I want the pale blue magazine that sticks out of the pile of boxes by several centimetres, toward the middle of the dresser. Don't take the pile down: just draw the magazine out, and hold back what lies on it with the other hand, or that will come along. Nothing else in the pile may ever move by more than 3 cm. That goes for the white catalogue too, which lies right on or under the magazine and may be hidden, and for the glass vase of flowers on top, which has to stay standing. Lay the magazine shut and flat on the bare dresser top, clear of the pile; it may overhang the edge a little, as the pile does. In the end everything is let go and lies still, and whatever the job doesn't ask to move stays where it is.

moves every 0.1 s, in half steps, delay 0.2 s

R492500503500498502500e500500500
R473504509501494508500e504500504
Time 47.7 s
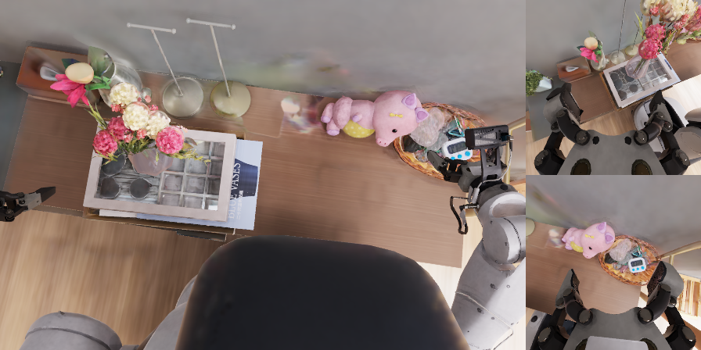C579 R600707308490560580599499513121e578698190 L397669289541556572587498451121e397673182

R443508518500488516500e507498507
R416512522498482522500e511498513
R392514525497476528500e515496515
R375516520495472535500e518496516
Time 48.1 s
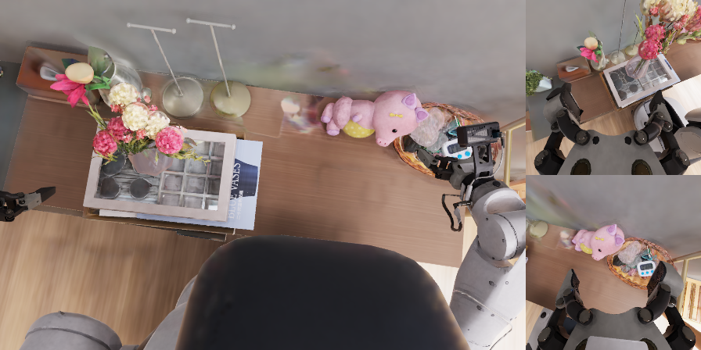C579 R589709311478558578597509521121e579698192 L397669289541556572587498451121e397673182

R364518511492472539500e520494518
R357520500486472542500e522494520
R354522488482470544500e524492522
R361524477478470544500e524490522
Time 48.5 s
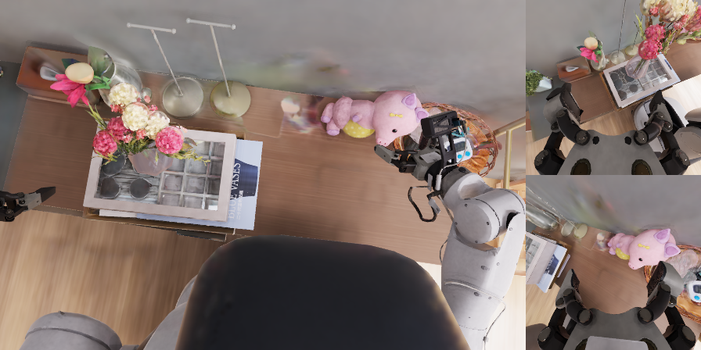C579 R565711314451552570587534536121e582697195 L397669289541556572587498451121e397673182

R372528464472474543500e526490522
R383528457466476541500e526488522
R399532450464478540500e526488522
R417534450461484536500e524488520
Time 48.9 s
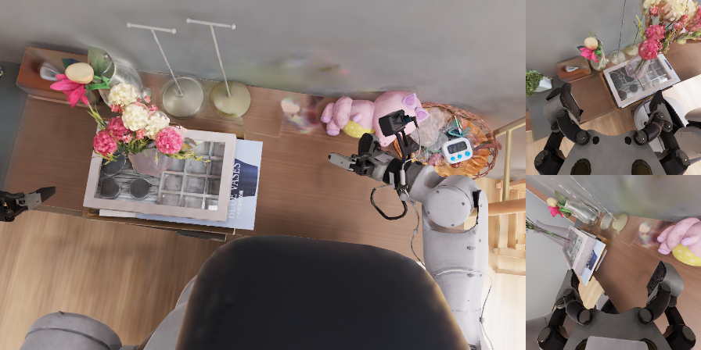C579 R533715307420538546557571541121e587695199 L397669289541556572587498451121e397673182

R433538448459488530500e524488516
R447538451460490526500e522488516
R462538456462492522500e520488516
R472538463464494518500e517488514
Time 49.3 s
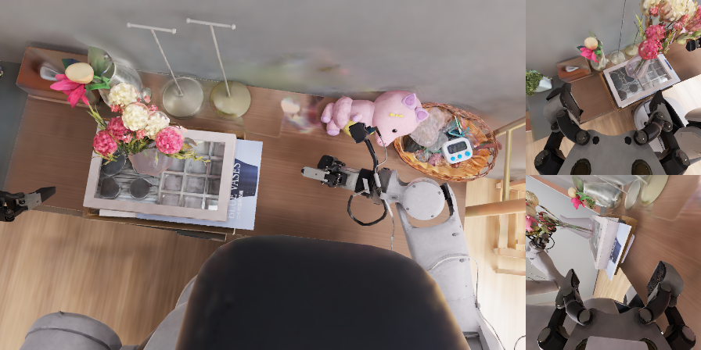C579 R519720298409528530536590525121e591693202 L397669289541556572587498451121e397673182

R483534468467496513500e515490513
R490530475475498508500e513492507
R494522482480500506500e511494505
R499514490488500503500e508496503
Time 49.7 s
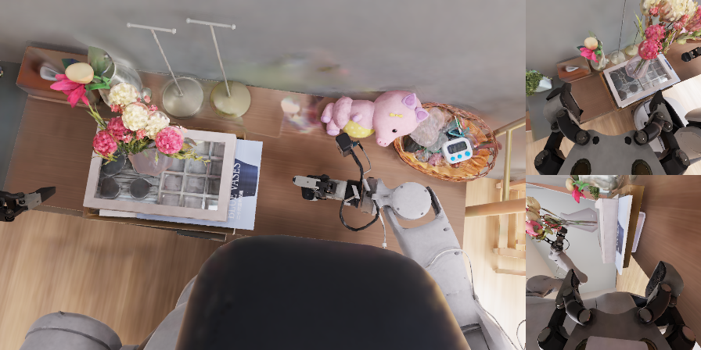C579 R513727290404521521522598501121e595691205 L397669289541556572587498451121e397673182

R502508496e504498500
hold
hold
hold
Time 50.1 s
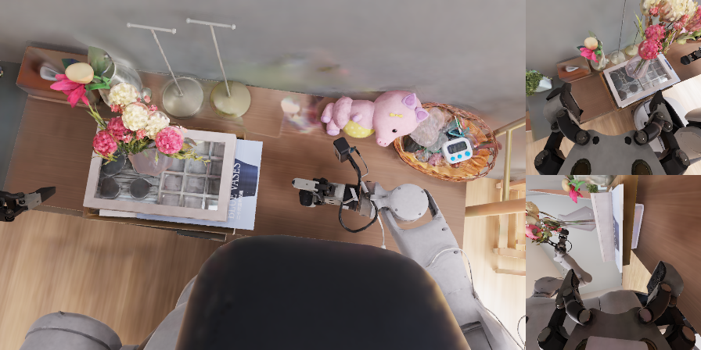C579 R513729289404520520520598496121e595690205 L397669289541556572587498451121e397673182

hold
L505510493504504502476
L509518487508508503476
L511522485508508503485e521490466
L513522487511508505500e518482460
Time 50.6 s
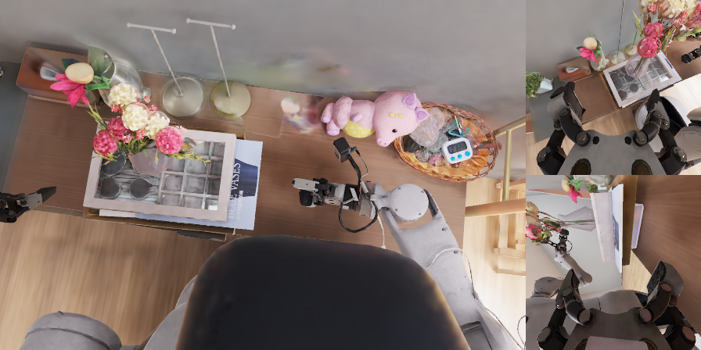C579 R513729289404521520520598496121e595690205 L398670288543555572585501448100e399673180

L512528481507510505500
L509518487504506502500
L507516491506506501475
L511520489508508503475e484418435
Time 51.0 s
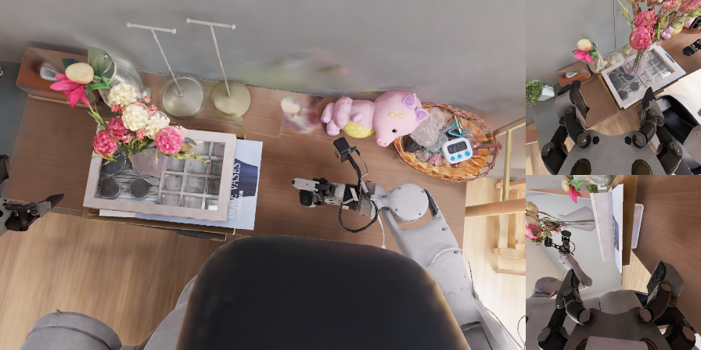C579 R513729289404521520520598496121e595690205 L400674285545552573582507443098e402671174

L513522487510508503484e459358410
L516536474507514507500e458348418
L519540470505516508500e472380444
L521540470507516507476e487416465
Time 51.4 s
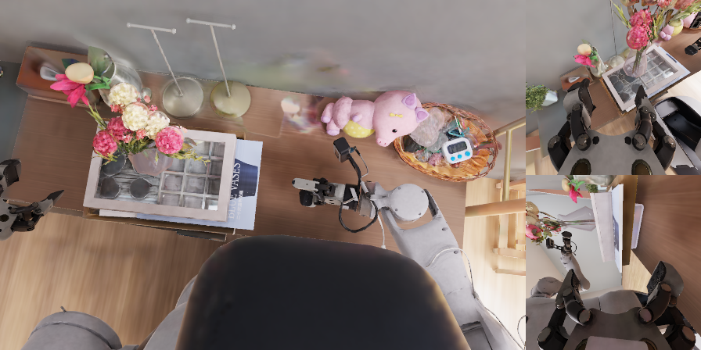C579 R513729289404521520520598496121e595690205 L402676285547546575579514441073e401661166

L520536474507512505476
L518530480507510505485
L517524486509510505500e505488491
L515522487508510503500e501488494
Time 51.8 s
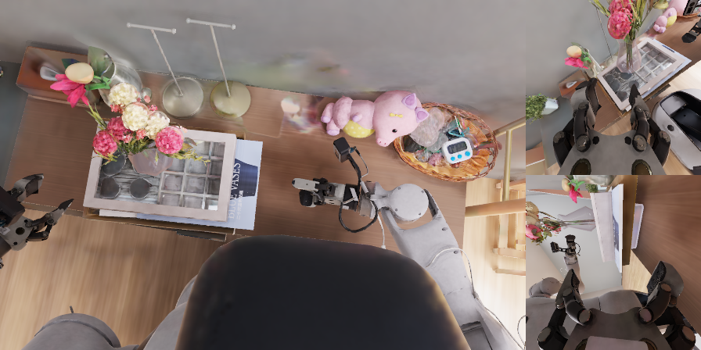C579 R513729289404521520520598496121e595690205 L406682280552544573572523435050e399649160

L517522486506510503475
L519520488508510503475
L519518492510510503484e498488496
L519518492510508503500e486468497
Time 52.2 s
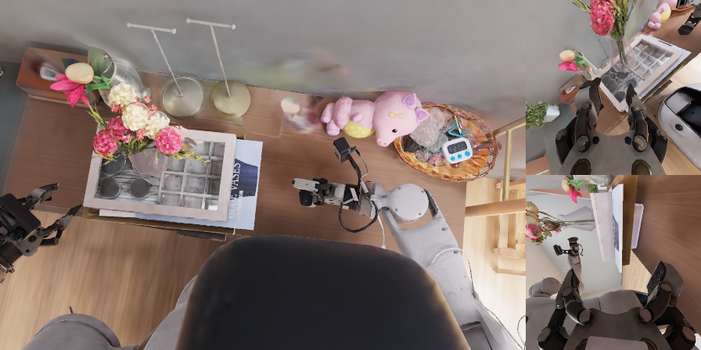C579 R513729289404521520520598496121e595690205 L409686277556542571566530431028e400648159

L523524486506510503500
L523522488506510503476
L524518494506510503476e475468506
L526514495506510503487e469464509
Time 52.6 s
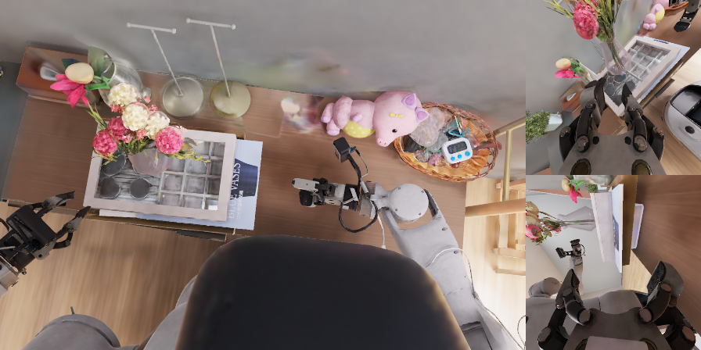C579 R513729289404521520520598496121e595690205 L413690276560538571560537429014e399645159

L529520489504512504500
L529518491506512501500
L524514496506510501500
L524510500506508501500
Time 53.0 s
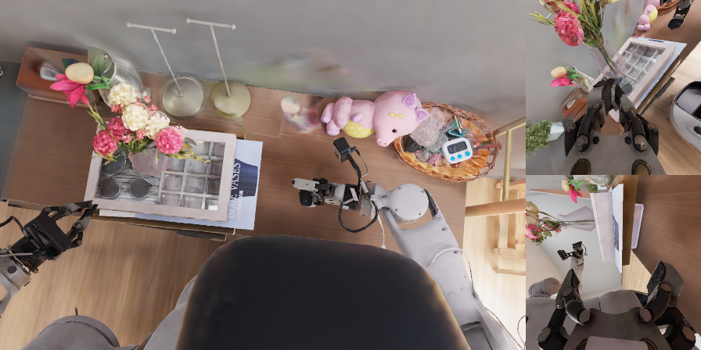C579 R513729289404521520520598496121e595690205 L419693275564536568554542427000e396642160

L528508501504508502500
L530508501504508502500
L530506503506508501500
L532508503506510501500
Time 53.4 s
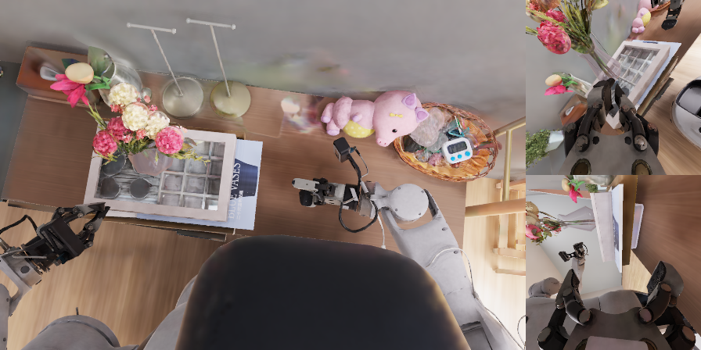C579 R513729289404521520520598496121e595690205 L423695275567534566550545426000e395643161

L532508503506510501500
L532506501506508501500
L524504500504506502500
L524502504502506502500
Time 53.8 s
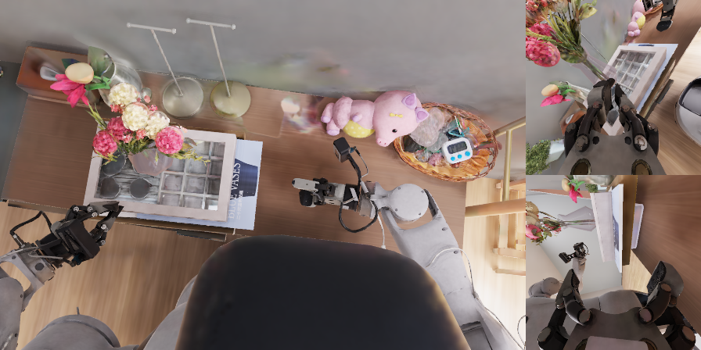C579 R513729289404521520520598496121e595690205 L429697275570533563544550425000e394645163

L527504505504506502500
L531504507504506502500
L531504505504506502500
L533502505504508502500
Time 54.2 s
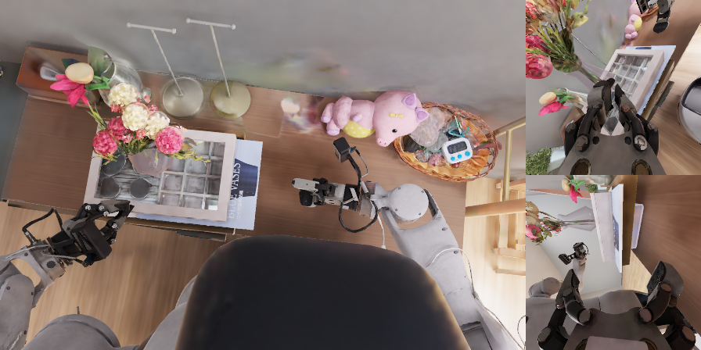C579 R513729289404521520520598496121e595690205 L434698276572532561541552425000e393647164

L531504505504508502500
L531504507504506504500
L527504505502506504500
L529502505504506502500
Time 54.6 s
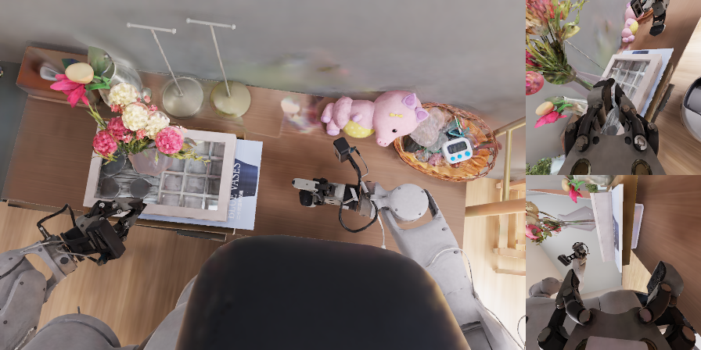C579 R513729289404521520520598496121e595690205 L440699277574532559536555424000e392649166

L529504507504504504500
L531504507
L531502509502504504500
L531504509504504504500
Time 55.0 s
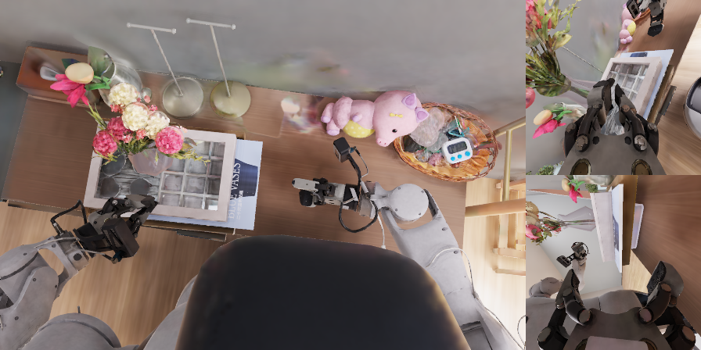C579 R513729289404521520520598496121e595690205 L445700278575533558533557425000e391651168

L531502509504504504500
L531504507502504504500
L527502505502504504500
L527502507503502506500
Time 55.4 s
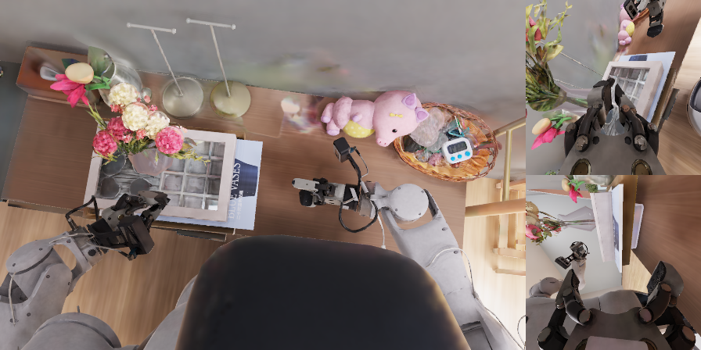C579 R513729289404521520520598496121e595690205 L451701280575534557529559425000e391654170

L529504509505502508500
L531504509505502506500
L529504509503500506500
L529504509505500508500
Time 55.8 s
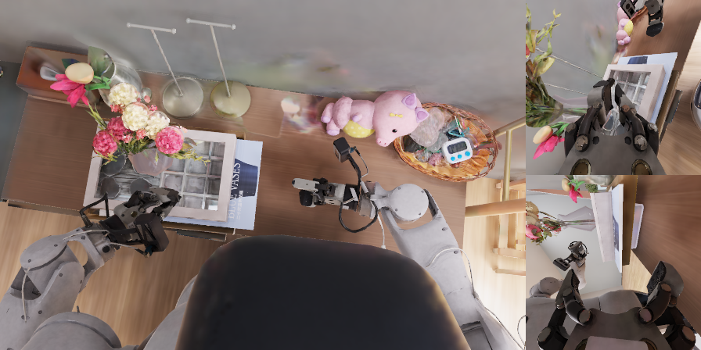C579 R513729289404521520520598496121e595690205 L456702281574537557526562426000e391656172

L531504509505502508500e494512517
L531504509503502506500e494514519
L527502507503502506500
R498502500500500500475 L525504508505500508500
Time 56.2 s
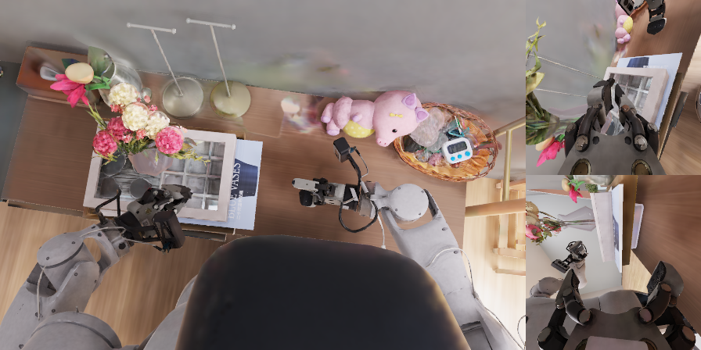C579 R513729289404521520520598496121e595690205 L462704283572540557522565428000e391659174

R496502500500500502475 L527506509505498510500
R494502501500500502484 L529506511503496510500
R494504501 L529504511503496510500
R494504503500500502500 L531504511505498510500
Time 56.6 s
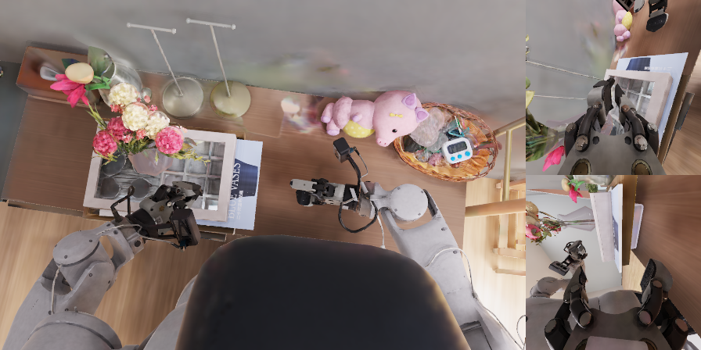C579 R513730289404520520520598496097e595690206 L465706285568543559519568429000e391662176

R494504503500500504500 L531506509505498510500
R492504503500500504476 L529508509505496512500
R492504503500500504476 L527508511505496512500
R492502501500500504485 L529506511505496512500
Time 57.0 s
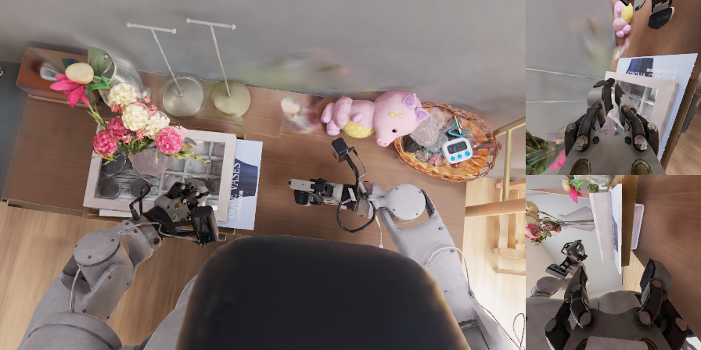C579 R512731289404518520518598496087e594691206 L471708288561547563514572432000e393668179

R492504501 L529506511505494512500
R492504501 L529504509505494510500
R492504503500500504476 L527506509503496512500
R494504503502500504476 L527510511503494514500e518530522
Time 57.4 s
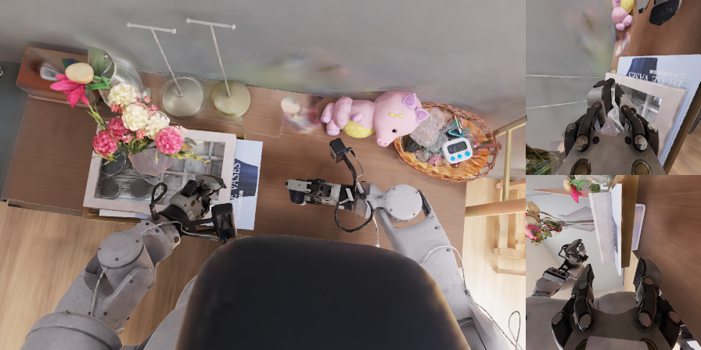C579 R510732289403517520516599496072e592692207 L476710290554551567510576435000e397673182

R492506503500500504485 L527508513505494514500
R492506503 L529510511505496512500
R494502503 L523508508505496508500
R494502503500500502485 L521508508503496510500
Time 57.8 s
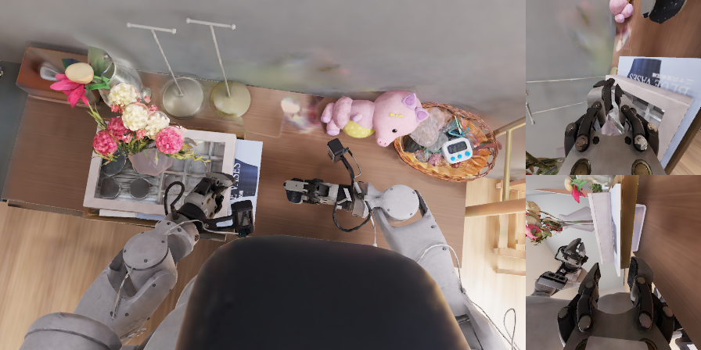C579 R509733290403514520514599497048e591693208 L480712292545554571504578438000e402679186

R494504503502500504485 L519510508503494512500
R492504501500500504491 L521508510505494510500
R492502501 L521510508503496508500
R494502501 L519508508503498508500
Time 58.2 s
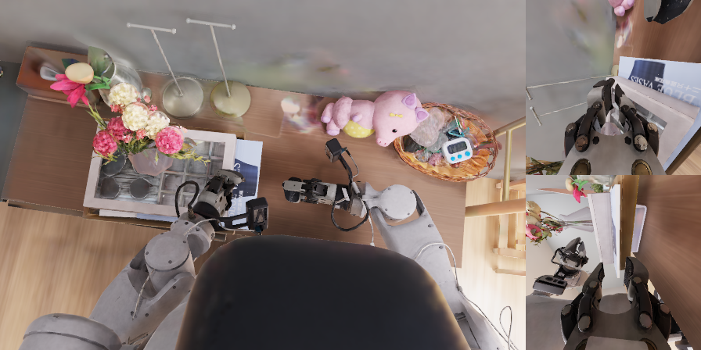C579 R509734290403513520513599498034e590693208 L483714294539555574501580440000e406683188

R496502502500500502500 L515506507503496508500
R496502502 L511504505503498506500
R496500502 L513504505502498504500
R496500500500500502500 L511506505503498506500
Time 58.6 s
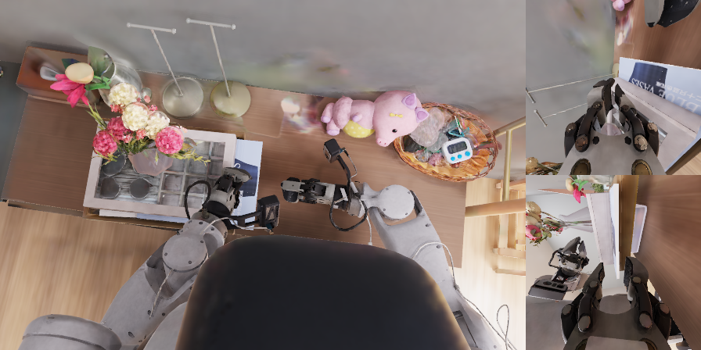C579 R508734290403512520512599498034e589694209 L486716295533556576498581442000e411686190

R496502500 L512506503501498506500
R496502500 L509504505501498506500
R496500500500500502500 L509502505
R496500500 L509502505502498504500
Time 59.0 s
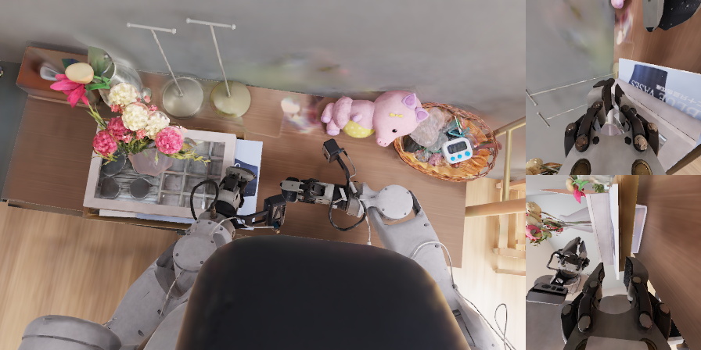C579 R507735290403511520511599498034e588694209 L487717296530556577495582442000e413688191

R496500500 L508504503
R496500502 L510504503500498504500e498506518
R496500502502500502500 L506504503503498506500e496506522
L509502505
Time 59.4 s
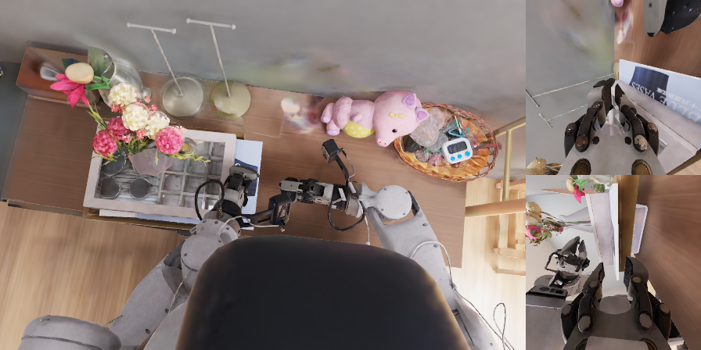C579 R507735290403511520510599498034e587694209 L489718297526557578494582443000e415689193

R498502500 L506504503500500504500
R498502500 L506504503500498504500
R496502500500500502500 L508502503502498504500
R496502500 L508504503502498504500e502506518
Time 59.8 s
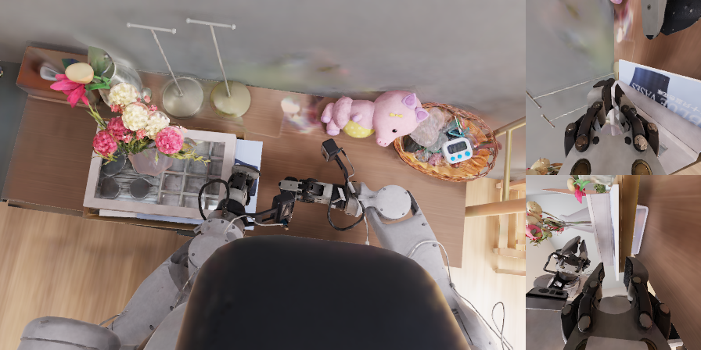C579 R506735291403510520510600499034e587694210 L490719298524556579492582444000e416690196

L508502503e498506520
L506500503
L502500502
hold
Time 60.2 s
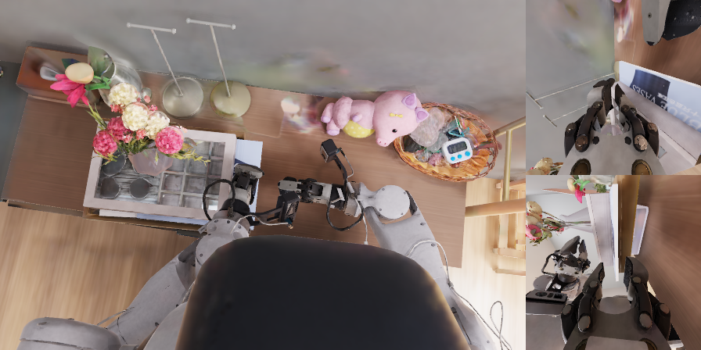C579 R506735291402509520509600499034e586694210 L491719298523556580491583444000e416691197

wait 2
R488502501500500502500 L498504502500498502500
R476506502500500504500 L498506502
R470506503 L500506504500498502500
R476504502500500504500 L500504504
